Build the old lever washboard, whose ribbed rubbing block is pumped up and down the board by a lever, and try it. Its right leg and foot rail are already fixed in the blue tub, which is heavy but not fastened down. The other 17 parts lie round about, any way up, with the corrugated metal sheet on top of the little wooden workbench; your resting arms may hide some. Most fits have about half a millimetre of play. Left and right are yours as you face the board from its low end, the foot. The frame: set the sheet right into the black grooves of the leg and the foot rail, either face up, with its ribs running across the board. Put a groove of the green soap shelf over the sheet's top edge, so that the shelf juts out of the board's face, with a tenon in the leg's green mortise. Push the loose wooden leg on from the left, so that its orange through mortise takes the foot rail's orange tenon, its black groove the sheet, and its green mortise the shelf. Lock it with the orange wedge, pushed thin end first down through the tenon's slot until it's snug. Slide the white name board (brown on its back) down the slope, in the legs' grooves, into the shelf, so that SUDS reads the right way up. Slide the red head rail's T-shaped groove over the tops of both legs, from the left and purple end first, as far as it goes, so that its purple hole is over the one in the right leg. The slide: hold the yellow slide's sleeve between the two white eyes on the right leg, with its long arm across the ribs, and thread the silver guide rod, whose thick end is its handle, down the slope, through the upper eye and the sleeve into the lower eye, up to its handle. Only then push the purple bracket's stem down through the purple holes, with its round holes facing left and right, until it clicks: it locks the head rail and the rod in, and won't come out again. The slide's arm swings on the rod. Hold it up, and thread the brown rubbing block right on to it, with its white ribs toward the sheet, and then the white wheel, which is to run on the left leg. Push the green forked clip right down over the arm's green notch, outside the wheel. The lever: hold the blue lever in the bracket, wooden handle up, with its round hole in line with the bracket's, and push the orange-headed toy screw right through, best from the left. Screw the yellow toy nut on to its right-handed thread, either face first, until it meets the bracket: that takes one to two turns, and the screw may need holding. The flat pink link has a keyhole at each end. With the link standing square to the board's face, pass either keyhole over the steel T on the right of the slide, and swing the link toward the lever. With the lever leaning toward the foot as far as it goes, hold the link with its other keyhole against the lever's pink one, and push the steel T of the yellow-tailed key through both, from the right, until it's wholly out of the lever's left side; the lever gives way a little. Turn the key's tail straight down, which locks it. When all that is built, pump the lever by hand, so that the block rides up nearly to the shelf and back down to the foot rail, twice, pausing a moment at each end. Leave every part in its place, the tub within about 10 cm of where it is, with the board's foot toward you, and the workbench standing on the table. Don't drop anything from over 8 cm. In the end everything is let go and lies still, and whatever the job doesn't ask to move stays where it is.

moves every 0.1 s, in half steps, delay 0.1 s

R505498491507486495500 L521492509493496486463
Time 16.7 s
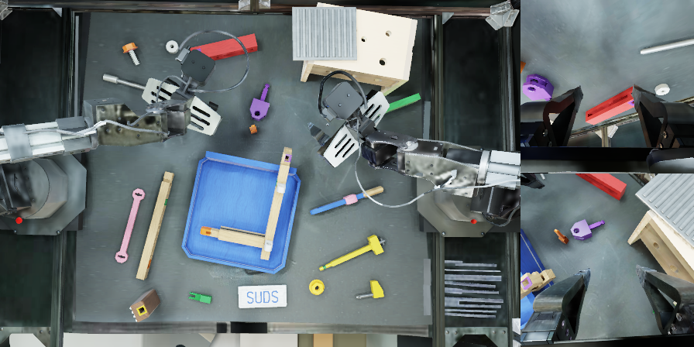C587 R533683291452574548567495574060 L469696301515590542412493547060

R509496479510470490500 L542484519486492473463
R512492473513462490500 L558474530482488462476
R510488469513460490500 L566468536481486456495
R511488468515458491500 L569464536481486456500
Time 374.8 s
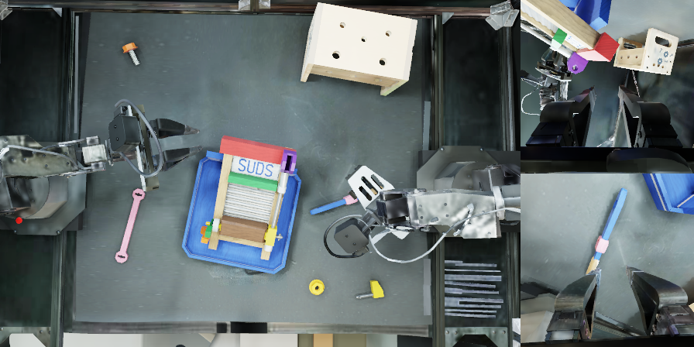C587 R556693249491599505437491577032 L475670278593531522471520594026

R496518489491542492500 L496504574471470513500
R496520492491542492500 L495508573471470513500
R495520493491544492500 L490512572473470514500
R494518492491544492500 L487516572476470517500
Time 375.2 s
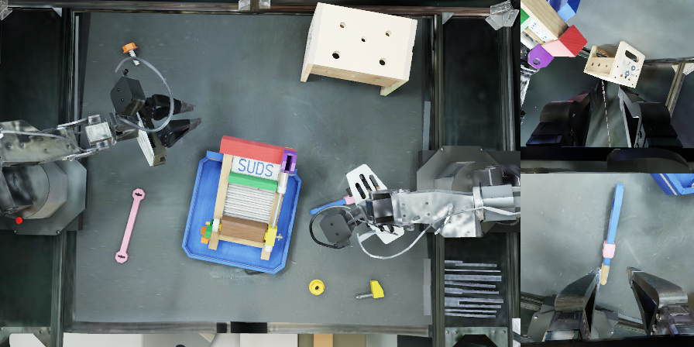C587 R556698247498600501458498591032 L472672290584543532452534581026

R492510494494528495500 L480524574479470522500
R493500496497512500500 L475530575481472526500
R493494499 L485518553489482517500
R493494499 L479522550491482521500
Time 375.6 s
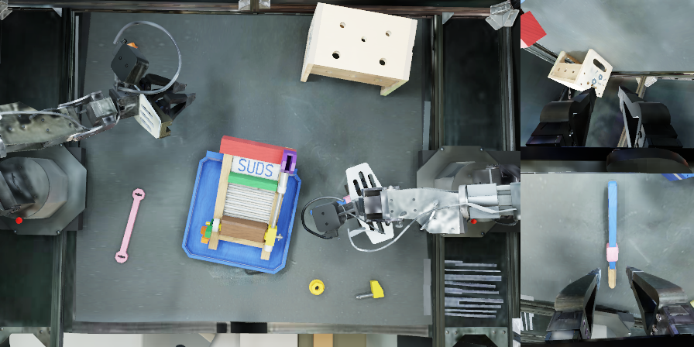C587 R556700246501600499469502595032 L467677302571558540434535567026

R493494499 L473530553488480527500
R493494499 L480520543492484519500
R494494501 L476520542492482519500
R496494502 L473524543488478521500
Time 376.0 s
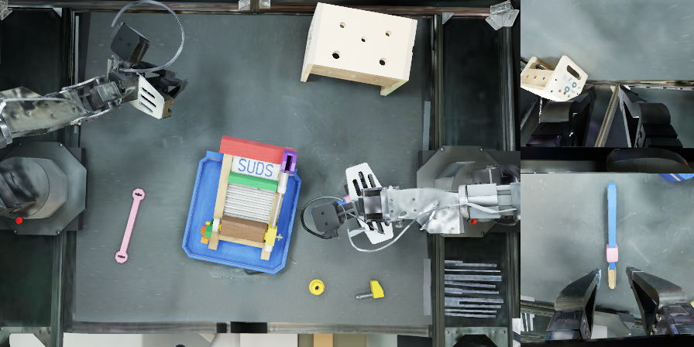C587 R556700246501600499469502595032 L462682308559568542423532556026

R497496500 L466528545482472522500
R497496500 L465528543479468519500
L464524538478466518500
L464522535477464515500
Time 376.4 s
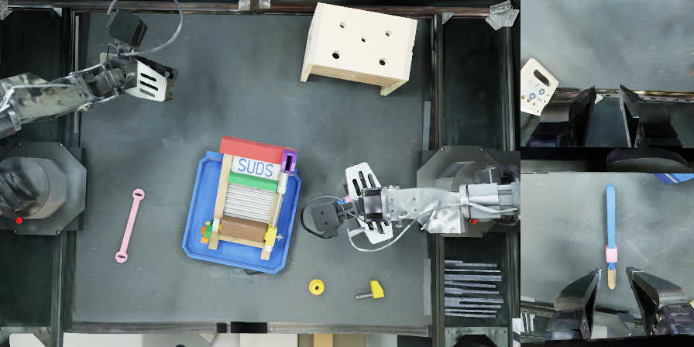C587 R555699246500600499470501595032 L455688315542580543411528536026

L463522529480462515500
L463522529480462515500
L462520528483464517500
L459518528485462516500
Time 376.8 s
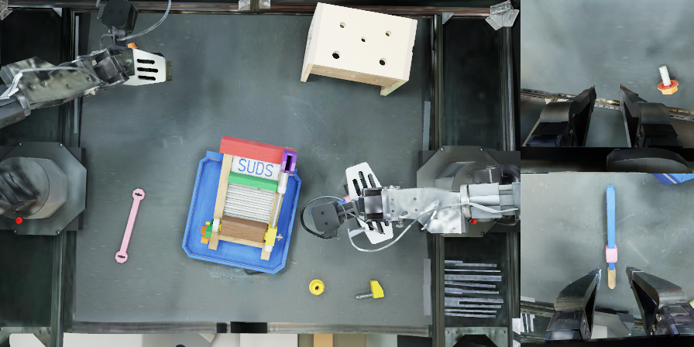C587 R555699246500600499470501595032 L447692319524589539403522509026

L457518524486462517500
L457516524486462517500
L459514521489466517500
L465510518490470515500
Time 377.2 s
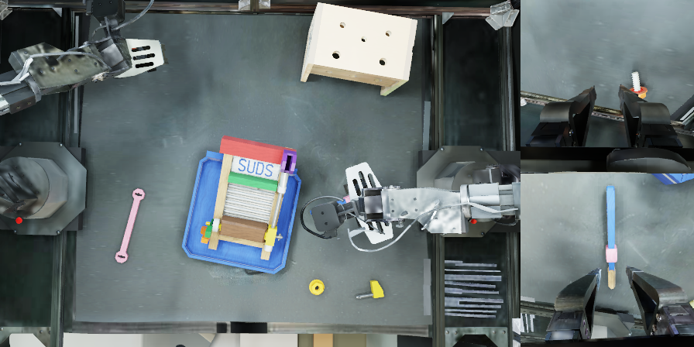C587 R555699246500600499470501595032 L439696321506594535402513483026

L470508514494474513500
L484502510496486507500
L487500510498490509500
L488500511498490509500
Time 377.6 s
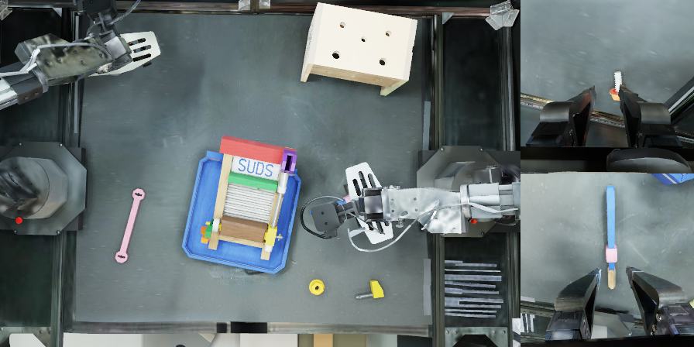C587 R555699246500600499470501595032 L435697322497595532404507471026

L487502510496488507500
L487502510496488507500
L485502509496488507500
L486502507498488509500
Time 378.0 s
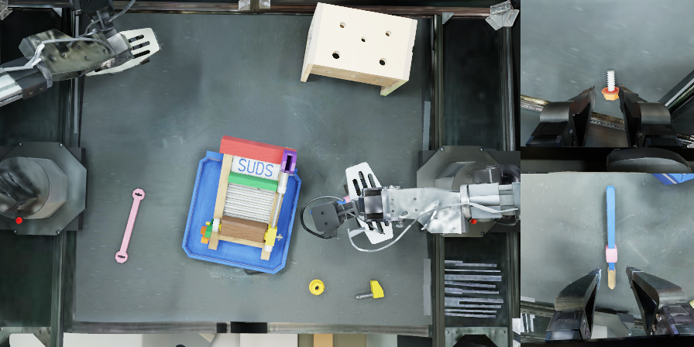C587 R555699246500600499470501595032 L432699323490595529407502464026

L491500508501492506500
L498496509
L502496507
L502496507
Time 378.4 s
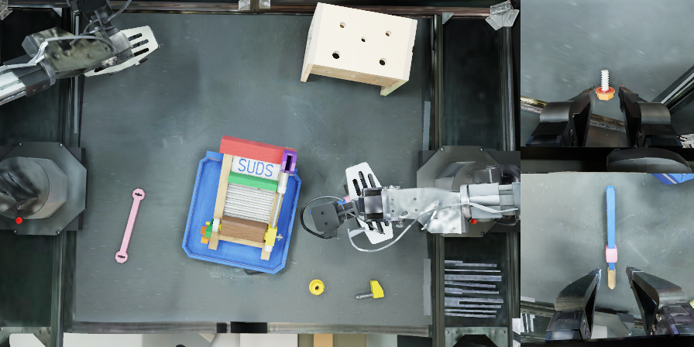C587 R555699246500600499470501595032 L431699323488595528408500460026

L502494507
L502496507
L502496504
L502498504
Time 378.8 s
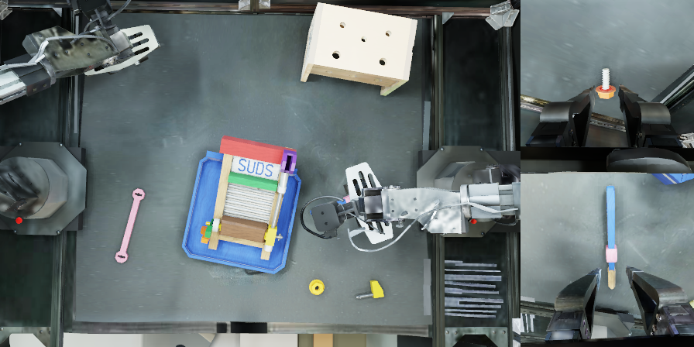C587 R555699246500600499470501595032 L431699324487595528408500460026

hold
hold
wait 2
R500524500 L498520506
R502540501 L496536515
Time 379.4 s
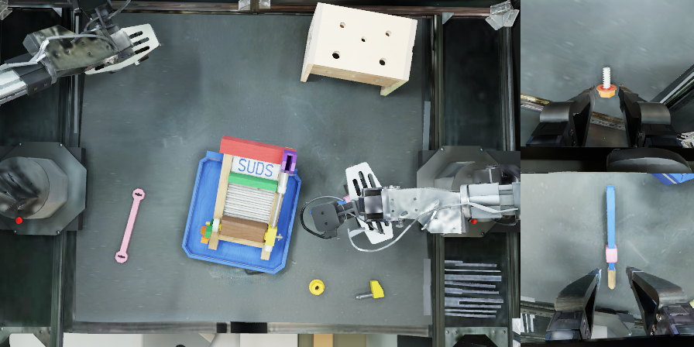C587 R555699246499600498470501595032 L431699324487595529408499460026

R506550502 L493544515
R512548502 L490542510
R512534502 L489530501
R512530502 L490526500
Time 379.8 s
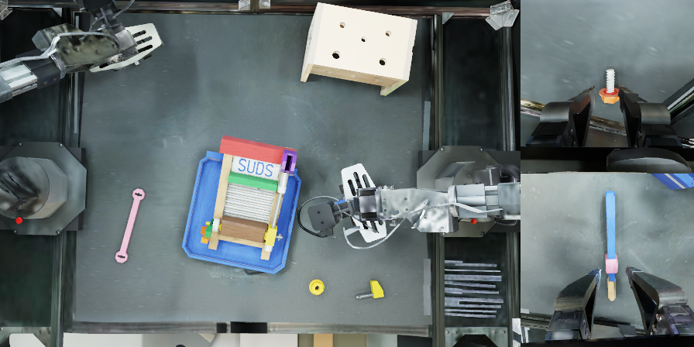C587 R554706246498600498470501595032 L431705327488595529408500461026

R512528502 L488526498
R512528502 L488526498
R513528503 L488526498
R512526502 L491524498
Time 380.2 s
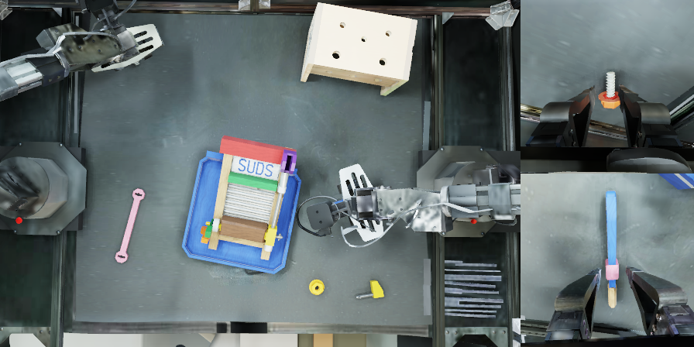C587 R554709246498600498470501595032 L431708328488595529408500461026

R513526503 L490522497
R513522503 L490520497
R513516503 L489516494
R514512501 L491512492
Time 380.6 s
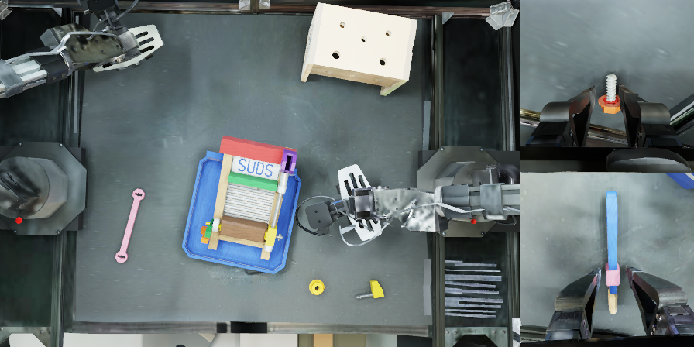C587 R554712246498600498470501595032 L431710329488595529408500461026

R513510503 L492510491
R514510501 L492508491
R514508501 L492506491
R514508501 L492506491
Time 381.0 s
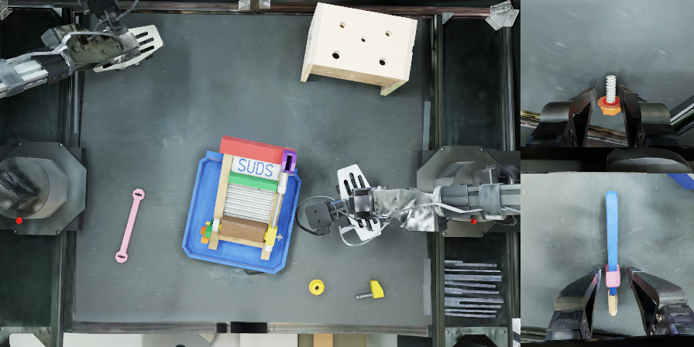C587 R554712246498600498470501595032 L430711329487595529408500461026

R509506502 L495504493
R506504502 L495502496
hold
hold
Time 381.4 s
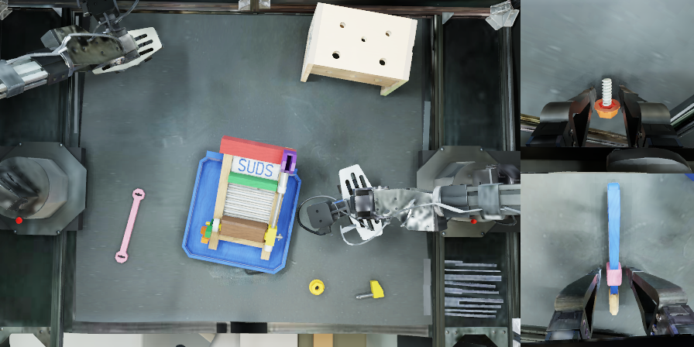C587 R555713246500600498470501595032 L429711328487595528408499460026

R500500500503500500468 L502498501500500500474
R500500500503500500468 L502498501500500500474
R500500500500500500482 L502498501500500500486
R500500497500500500484 L502498501501500498492
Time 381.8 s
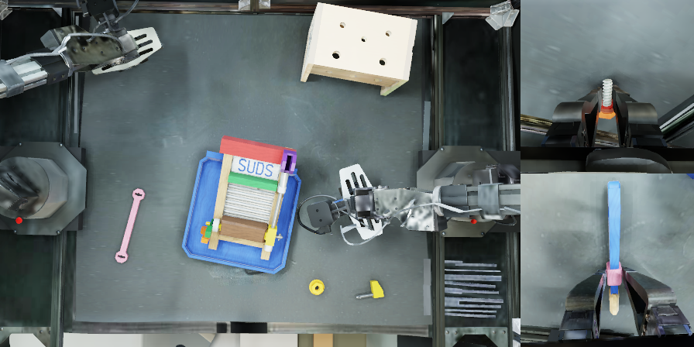C587 R555713246500600499470501596018 L429711328487595528408499460010

R501500498500500500484 L502498501501500498492
R498500499500500500484 L502498501500500500492
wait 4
R504468501498502499490 L507472498500504500492
R510436500497506497490 L514444496500508500492
R517414501494514498490 L535438492501516498492
R517408504491520498490 L556446489503524497492
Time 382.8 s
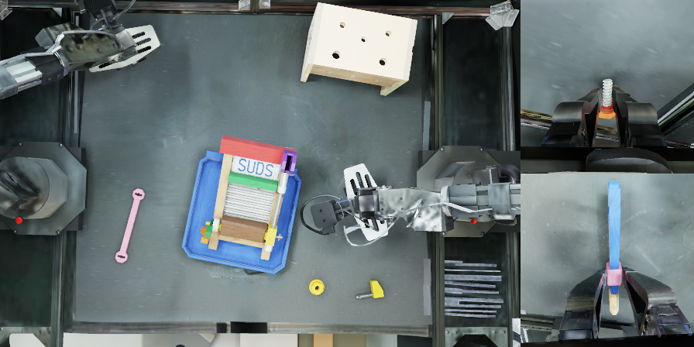C587 R559706246504600498473503596018 L430706327487595528407498463009

R515424504491520498490 L557462487503526497492
R517426504491526495490 L565470483503532500492
R520420504488532493490 L575474481501536498492
R516432503488526496490 L568480483503532497492
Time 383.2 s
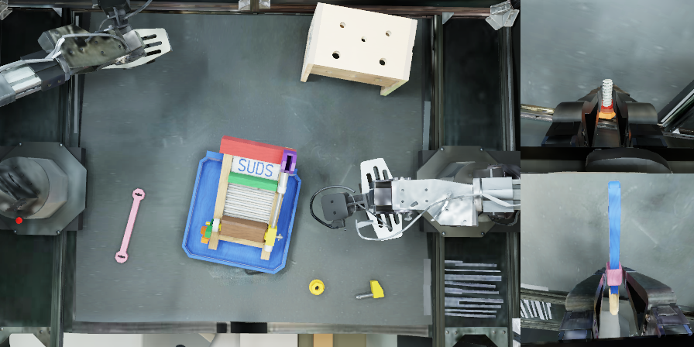C587 R564694246508599492487509599018 L440701325492595530402498479009

R512432504488528496490 L573484480501534498492
R512428504487532494490 L579486479501538498492
R507438504489528494490 L566492482501532498492
R506438505488528493490 L569494479501534498492
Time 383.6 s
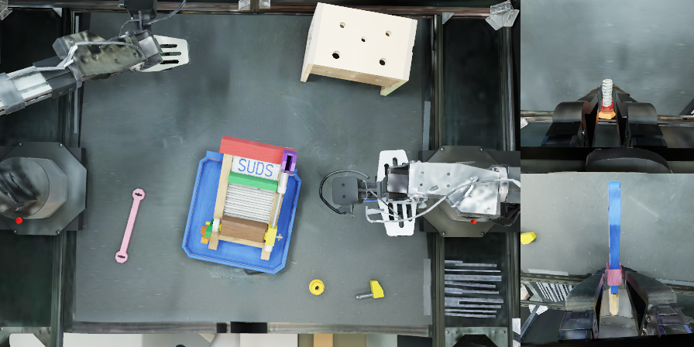C587 R568684247512598484505516599018 L451698321499595531400499499009

R506434502485530493490 L577496478500538500492
R503442505488526496490 L566496482501530498492
R501442506488528496490 L572500479501534498492
R500438503488532493490 L577500478501538498492
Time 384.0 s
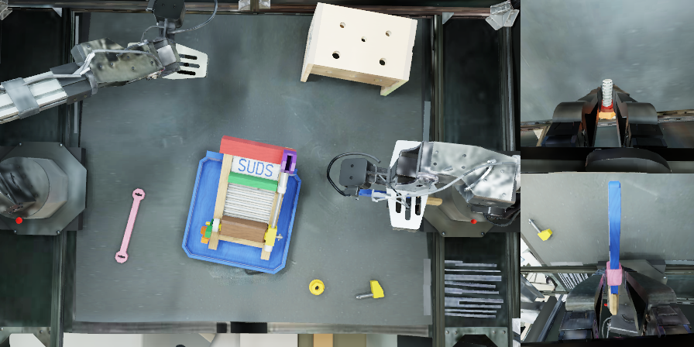C587 R570675247515596475521522595018 L461697318505595530402499517009

R497446503491526495490 L568500483501532498492
R495448503489528494490 L573502477501532498492
R492442504487530494490 L579504476501536498492
R492452506488526496490 L568504480501532498492
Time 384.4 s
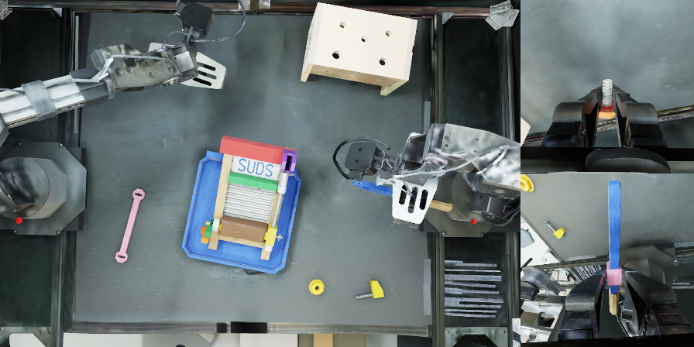C587 R570667248516593466539526588018 L472698316510595529407499536009

R488452505488526496490 L573504477501534498492
R486450504486530491490 L580506478501538498492
R486456504489526494490 L568506480501530498492
R483458505488526493490 L571510476501532496492
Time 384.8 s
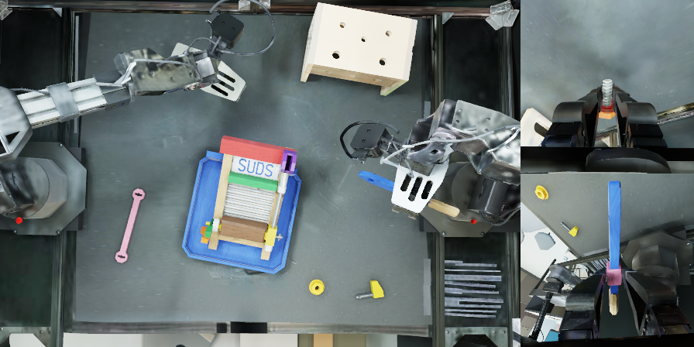C587 R569660248515589458555528579018 L482700312515595526416499554009

R479456504486530491490 L580510475501536496492
R481462505489524494490 L569508479503532497492
R477462507489526494490 L573510474503532497492
R472460506487530494490 L578516474501536498492
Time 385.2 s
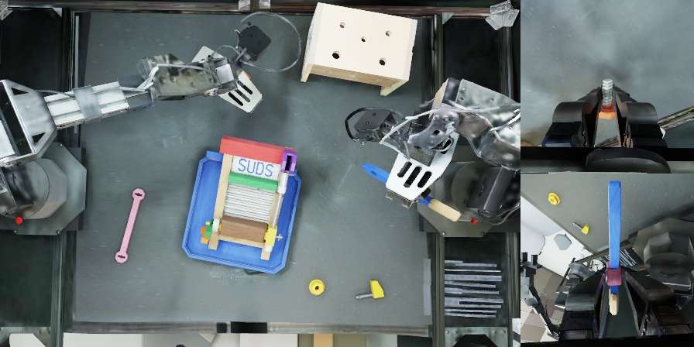C587 R567655248513586450568529567018 L493702309520595523427499568009

R475466505488526496490 L569512479500532497492
R469466506487528494490 L545504483501518496492
R461462507485532490490 L525496492501506496492
R450460508483538489490 L515494497
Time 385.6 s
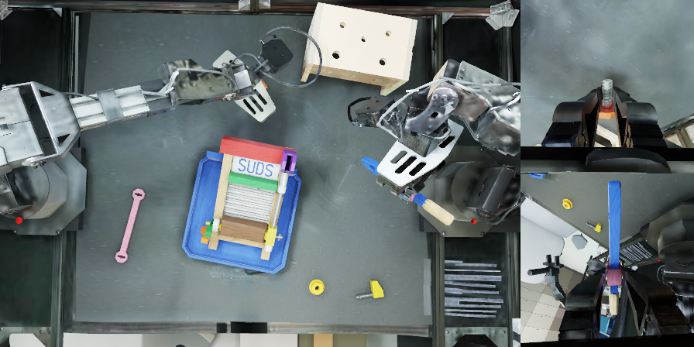C587 R562650249509581442581528551018 L500705307523595519436500577009

R447462508483540489490 L513494497
R440464507483540489490 L513494497
R437466508484538492490 L514494496
R430470507484538492490 L510496498
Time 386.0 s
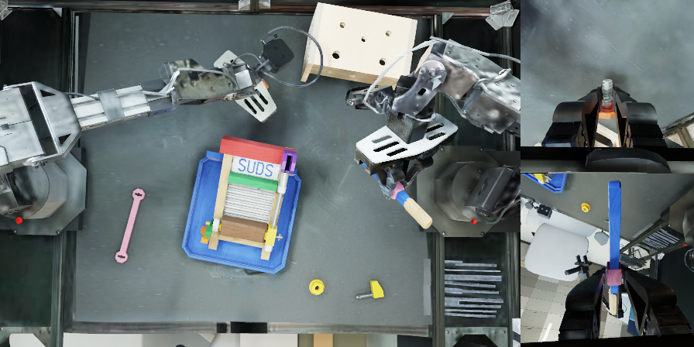C587 R553645249501574433594523527018 L501704307524595520436500577009

R426474509484540492490 L505498497
R420476509484540492490 L504498498
R417478510484540492490
R411480510484540492490
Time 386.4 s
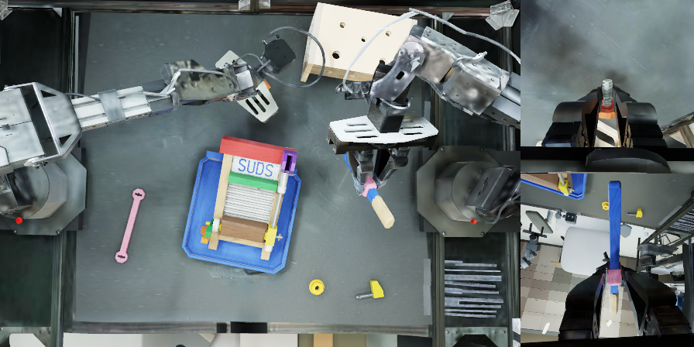C587 R540643250490568427599515501018 L501704307525595520437500577009

R410484509484538492490
R435486507490526497490
R435488504491522498490
R431488503490524497490
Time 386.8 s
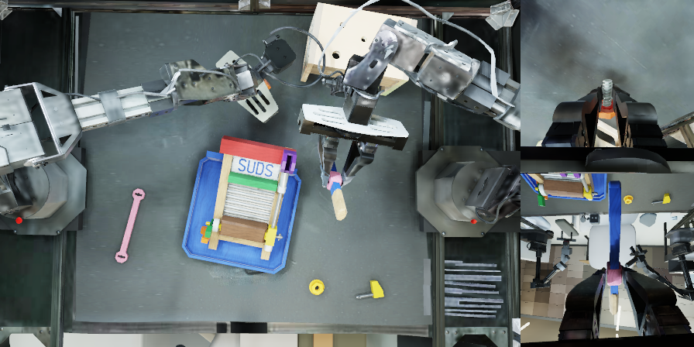C587 R528643252480563425598507480018 L501704307525595520437500578009

R432490501491524498490
R440490500493520499490
R449490499494514501490
R456488500496512502490
